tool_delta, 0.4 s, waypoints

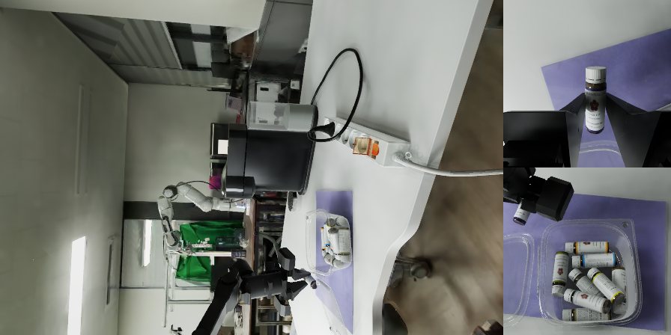R -876 260 -9, -22 97 14, 53 0 85, 21. Camera 310, -93 10 35, 11 99 0

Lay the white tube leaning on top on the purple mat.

R498501526501500500499
